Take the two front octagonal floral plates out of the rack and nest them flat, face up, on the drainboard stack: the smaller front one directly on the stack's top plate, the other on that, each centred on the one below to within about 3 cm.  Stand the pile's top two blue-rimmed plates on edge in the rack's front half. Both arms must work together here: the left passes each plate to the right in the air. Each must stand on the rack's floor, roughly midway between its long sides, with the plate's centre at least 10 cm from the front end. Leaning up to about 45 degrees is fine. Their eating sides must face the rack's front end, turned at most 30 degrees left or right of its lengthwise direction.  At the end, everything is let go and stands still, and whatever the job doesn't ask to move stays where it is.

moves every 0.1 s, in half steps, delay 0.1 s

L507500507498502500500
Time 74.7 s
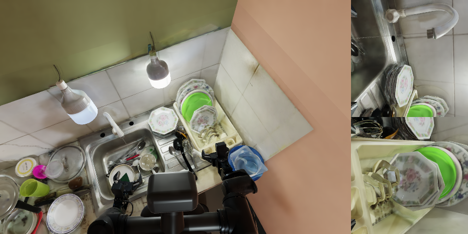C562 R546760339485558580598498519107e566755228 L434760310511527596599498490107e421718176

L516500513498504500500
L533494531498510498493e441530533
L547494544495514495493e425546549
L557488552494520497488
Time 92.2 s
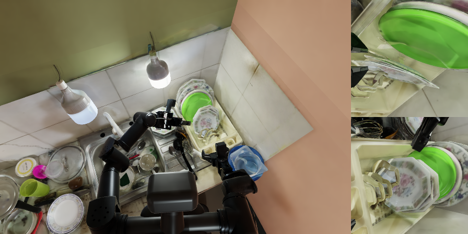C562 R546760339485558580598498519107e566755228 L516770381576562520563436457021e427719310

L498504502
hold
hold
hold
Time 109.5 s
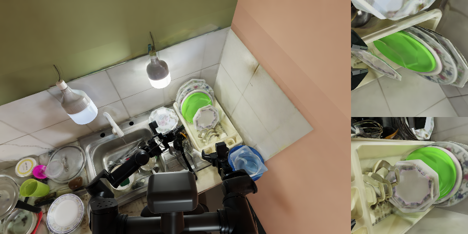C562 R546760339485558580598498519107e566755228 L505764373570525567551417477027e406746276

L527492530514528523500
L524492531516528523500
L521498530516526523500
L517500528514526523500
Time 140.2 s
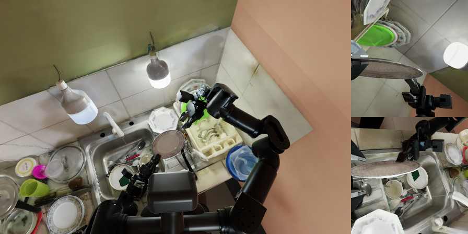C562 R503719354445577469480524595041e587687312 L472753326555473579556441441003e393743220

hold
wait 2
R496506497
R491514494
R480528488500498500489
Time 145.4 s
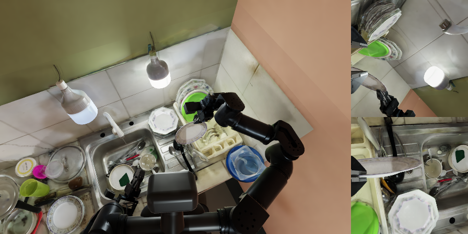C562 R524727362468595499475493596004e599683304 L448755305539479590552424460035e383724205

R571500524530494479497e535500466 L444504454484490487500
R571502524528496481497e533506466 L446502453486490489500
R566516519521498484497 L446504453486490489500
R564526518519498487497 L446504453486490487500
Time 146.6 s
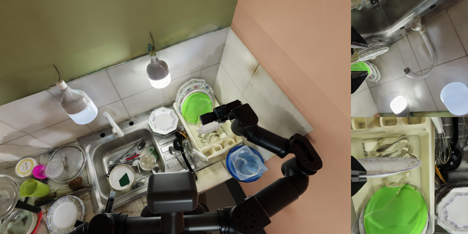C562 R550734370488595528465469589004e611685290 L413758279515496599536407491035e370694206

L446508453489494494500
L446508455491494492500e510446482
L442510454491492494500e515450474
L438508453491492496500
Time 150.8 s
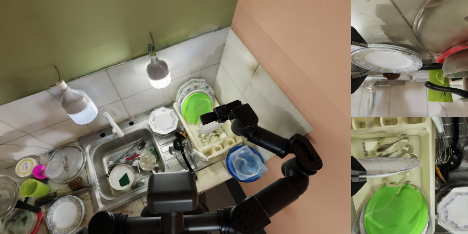C562 R550734371488595529465469589004e611685290 L346782221490533594497405532035e376688195

R505518495
R505520495
R503520494
R501520494
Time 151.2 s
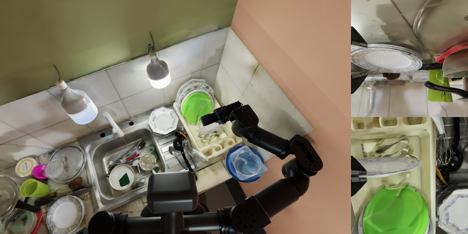C562 R551737370488595528466470589004e611686289 L346782221490533594497405532035e377688195

R501520494
R503520494
R503518494
R501518494
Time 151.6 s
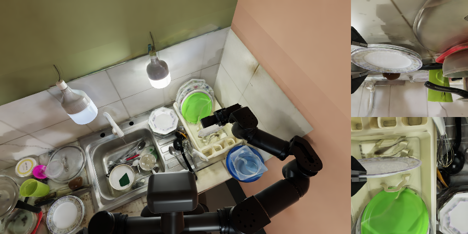C562 R551741369488595528465470589004e612687289 L346782221490533594497405532035e377688195

R501520494
R501520494
R503520494
R503520496
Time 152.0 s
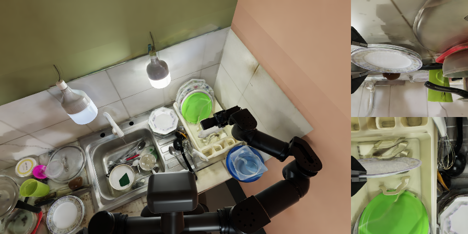C562 R551744368488595528465470589004e612688288 L346782221490533594497405532035e377688195

R503520494
R501520494
R501520494
R501520494
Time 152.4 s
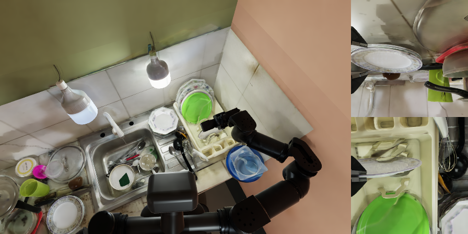C562 R551748367488595528465470589004e613689287 L346782221490533594497405532035e377688195

R503518494
R503516494
R503512496
R501512496
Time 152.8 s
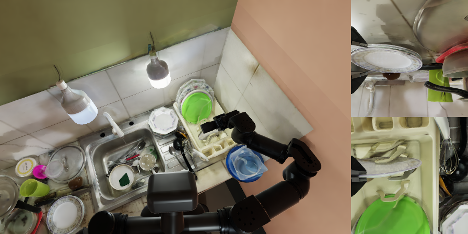C562 R552751367488595528465470589004e613690287 L346782221490533594497405532035e377688195

R501512496
R501512496
R501512496
R500508498
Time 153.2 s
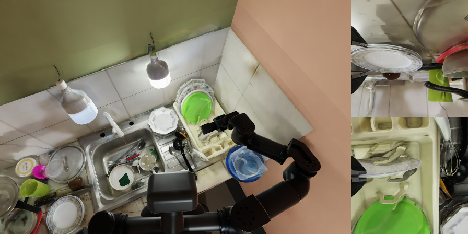C562 R552753366488595528465470589004e613690287 L346782221490533594497405532035e377688195

R500504498
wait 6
R500502502500500500514
R499502504500500500505
R494502509500500500507
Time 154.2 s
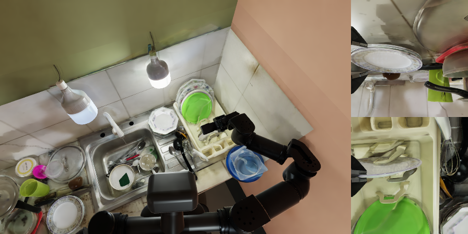C562 R552753366488595528465469589007e613690287 L346782221490533594497405532035e377688195

R491502517
R486504522498500500505
R485504526
R483504527
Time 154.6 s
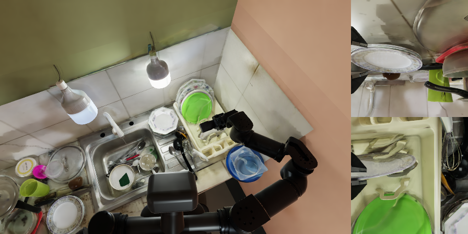C562 R551754370488595528466469589013e611691289 L346782221490533594497405532035e377688195

R484504528
R484504528
R484504528
R489480514500498500509
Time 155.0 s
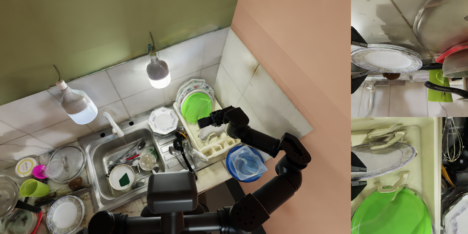C562 R549754375488595528466469589014e608692294 L346782221490533594497405532035e377688195

R496458499500498500509
R500432488500500502513
R507420485500500502509
R505446493502500500506
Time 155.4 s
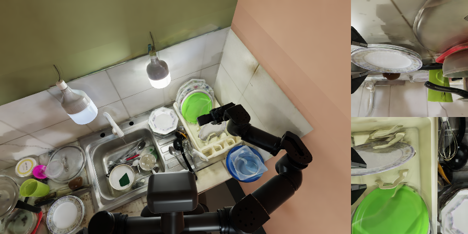C562 R548746375488596527465471589026e608689294 L346782221490533594497405532035e377688195

R502478500
hold
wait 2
L497508507500502500495
L495516515500506500495
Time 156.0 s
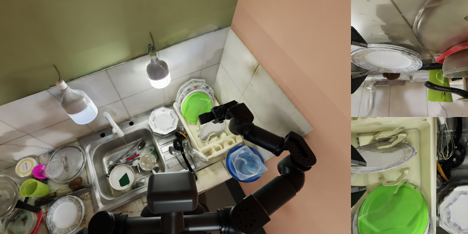C562 R548742375488595528465469589029e609687293 L346783221490533594497405533035e376689196

L491524527502508500484
L488526530502508500486
L490524529502506500491
L495516517
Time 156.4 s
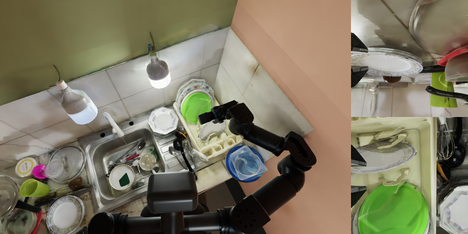C562 R548742375488595528466469589029e609687293 L345787225494532595499405532020e375693197

L497512516
L497510516500502500500
L497508518
L495508513e505510497
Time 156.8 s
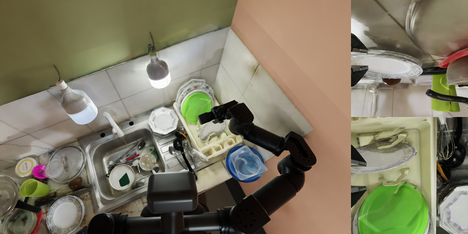C562 R548742375488595528466470589029e609687293 L344789228495532595499405532019e375695198

L497506514e505508495
L495504515
L497502514
L500502512
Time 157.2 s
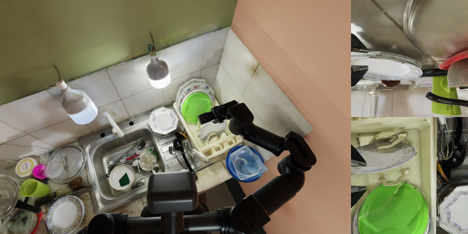C562 R548742375488595528466470589029e609687293 L344790230496532595499405532019e375696198

L498502510
L498500508502502500481
L497500506502502500481
L497500504500500500490
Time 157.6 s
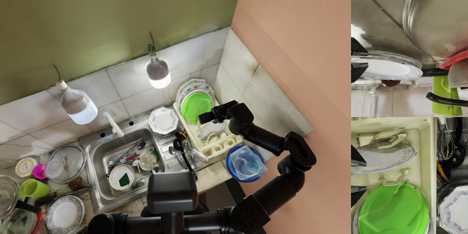C562 R548742375488595528466470589029e609687293 L344790232496532595499405532007e375697198

hold
hold
hold
hold
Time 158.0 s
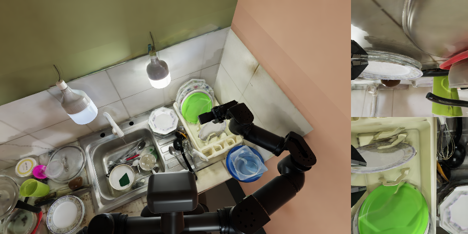C562 R548742375488595528466470589029e609687293 L344791232496532595499405532004e375697198

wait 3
L500500492
L501498486
L503498476
L504498470
L502500478
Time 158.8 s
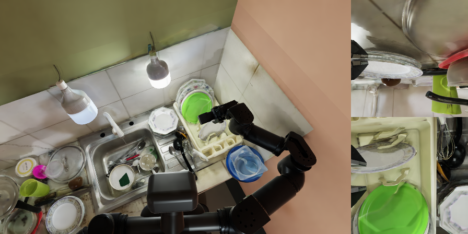C562 R548742375488595528466470589029e609687293 L343790229497532595499405532004e376697198

L503502486
L502502488
L502502490
L503502494
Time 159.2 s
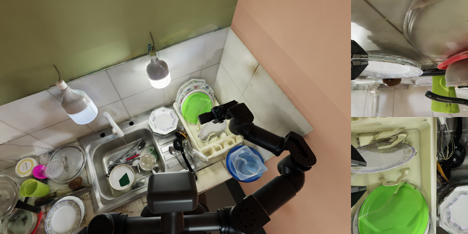C562 R548742375488595528466470589029e609687293 L343790227496532595499405532004e376698197

L502502498500500500514
L502500498500500500514
L502500498500500500511
L503502496
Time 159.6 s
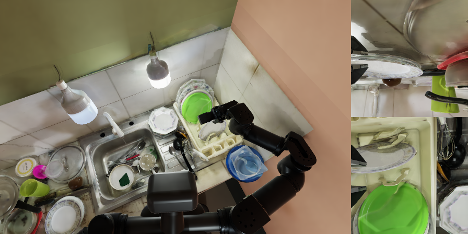C562 R548742375488595528466470589029e609687293 L343790226496532595500405532015e376698197

hold
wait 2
L501502506
L500504512
L499504516
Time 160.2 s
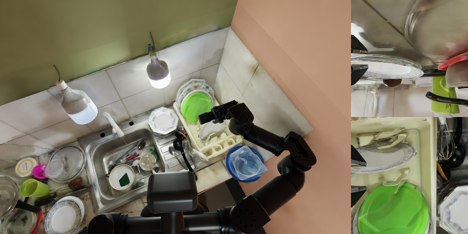C562 R548742375488595528466470589029e609687293 L344790226496532595499405532016e376698197

L499504518
L499504518
L499502514
L497502514
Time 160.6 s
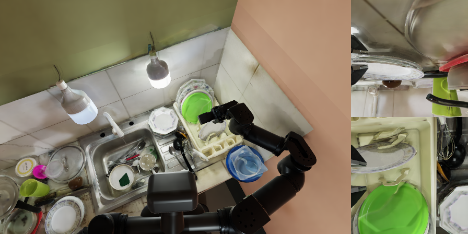C562 R548742375488595528466470589029e609687293 L344791229496532595499405532016e376698198

L498500508500500500484
L497500506500500500484
L497500504500500500491
hold
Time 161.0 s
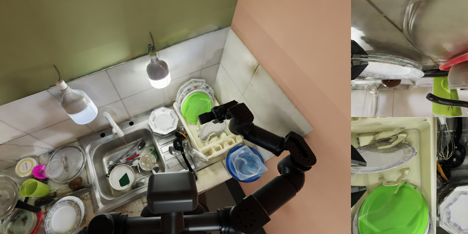C562 R548742375488595528466470589029e609687293 L344791230496531595499405531004e376698198

hold
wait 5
L500484500
L500466500
L513444507504502503497
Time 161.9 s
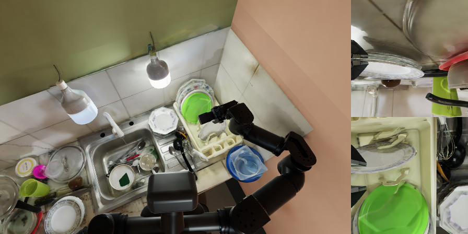C562 R548742375488595528466470589029e609687293 L344790230496532595499405532004e375696198

L523432517506504503497
L518452512
L529472520505504505497
L546478535511506508497
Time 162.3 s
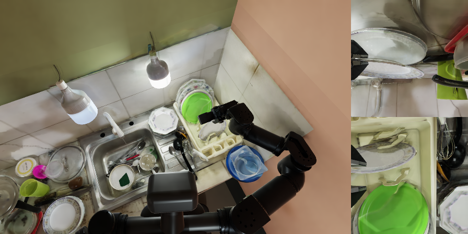C562 R548742375488595528466470589029e609687293 L347781233498531595502405531004e375685198

L555476541513506507497e521478474
L551478540511506508497e524482472
L552476545513506509497
L552476547513506507497
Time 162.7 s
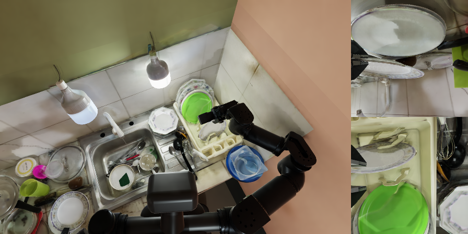C562 R548742375488595528466470589029e609687293 L356778239500526596508404526004e378682194

L554476545513506507497
L557476544513506509497
L555476543513506507497
L555476543513506507497
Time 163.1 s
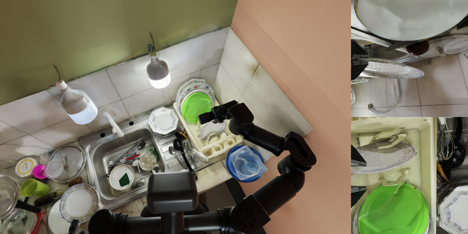C562 R548742375488595528466470589029e609687293 L368775249504519598516403518004e381680190

L558478546513508509497e523506476
L556478546513508507497e523510476
L552476545515506507497
L558476548515506507497
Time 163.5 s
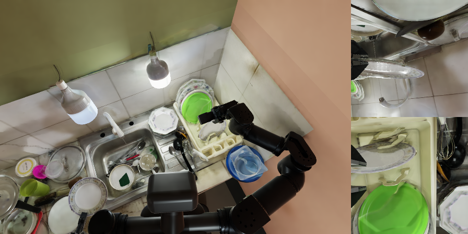C562 R548742375488595528466470589029e609687293 L378772256508514599522403512004e384680187

L558476546513506507497
L556476546513506507497
L558476546513508507497
L557476544513508507497
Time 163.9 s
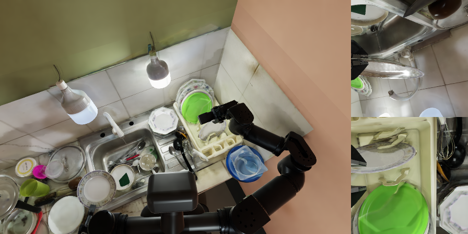C562 R548742375488595528466470589029e609687293 L390768266513507599529404503004e387684185

L557476544515506507497e517528487
L558478546515506507497e519532485
L556478546513506507497
L556476546513508507497
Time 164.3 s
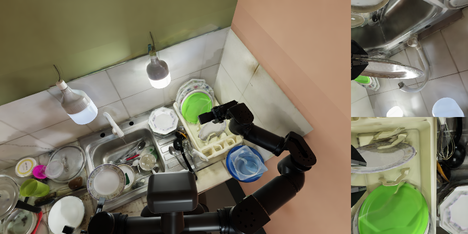C562 R548742375488595528466470589029e609687293 L401766274517502598535407495004e389689183

L560476546515508507497
L556476546515508507497
R493492497497500504500 L556478546515508507497
R485486495493502505500 L560478546515508507497
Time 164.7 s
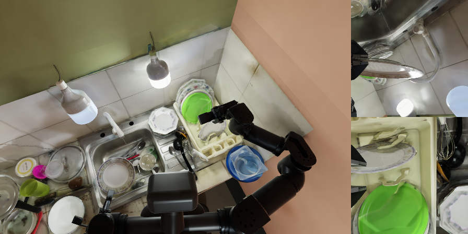C562 R548742375488595528466470589029e609687293 L411763282522497597540409488004e390695183

R484480497493502507500 L559478544515506505497e519548498
R474470495488502510500 L557478544515506507497e520550500
R467462492481504513500 L558478546515508507497
R462460495483504513500 L559476544515508507497
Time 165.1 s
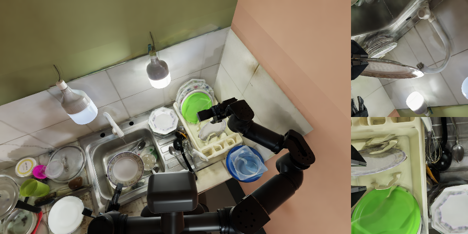C562 R544738372482597518469477592029e607686296 L423761291528491595546414478004e393705184

R462462495483504513500 L559478544515508507497
R459462490481504515500 L561478544515508507497
R459464490483504513500 L557478544515508507497
R458468488483504513500 L557480544515508507497
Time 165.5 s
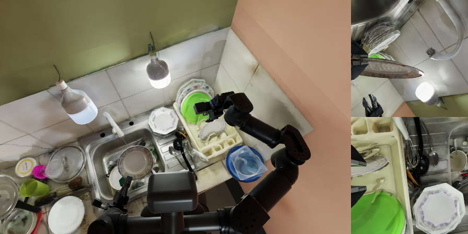C562 R536731369473596505473488596029e602685300 L435759299534486593550419469004e395715186

R452472483481504515500 L561482544515510507497
R452474483483504513500 L557480542515510507497
R451476480483504513505 L557480542515508507497e526554523
R447478478481504515505 L561480544515508507497e530556526
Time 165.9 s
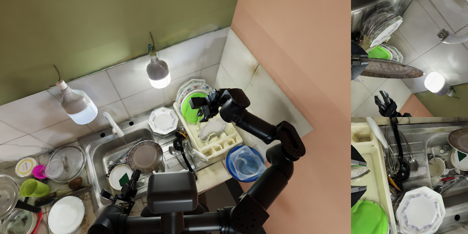C562 R527726365464593493477499597030e598684304 L446757308541482589553425460004e398725191

R449482478481504515500 L557480544515508507497
R449484478481502515500 L557478544515508507497
R448484476481502513500 L557480542513508509497
R451486478483504513500 L554478539513508507497
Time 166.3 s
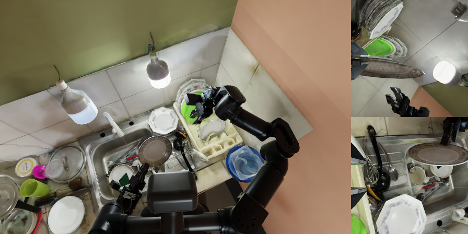C562 R518723361456588482479509597034e594684307 L456756315546478586555431453004e402734196

R468490488490502508500 L534482525512506502497
R477492492493502507506 L529484520510504502497
R476492489491502506506 L529486518507504503497
R476492489491502506500 L529484520507504503497
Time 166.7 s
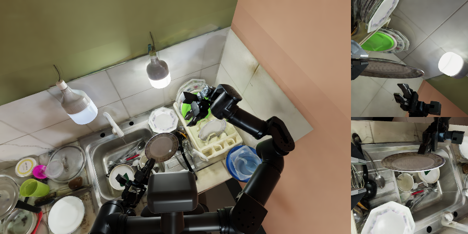C562 R510720357450583474480517596037e590686310 L465755321551476583556437447004e405741202

R479494492493502507500 L523486517508504502497
R485496495495502505500 L520488512506504501497
R489496496495502503500 L517488509506504501497
R489496496 L515488507
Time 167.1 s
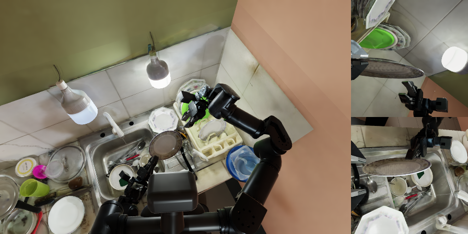C562 R506719355447579471480522595039e589686311 L469754324553475581556439444004e407744205

R488496498497502504500 L515488507
R488496498495502505500 L515490507504502501497
R491498496 L513488507506504501497
R494498499 L509488504
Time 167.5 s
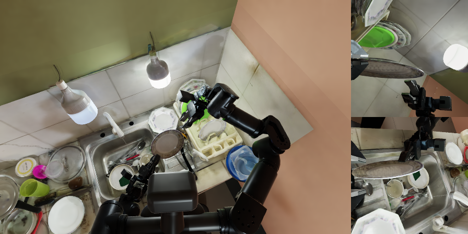C562 R504719354445578469480524595039e588687312 L471754326554475580557441443004e408745207

L506490501
L504492499
L502492498
L502490498
L502490498
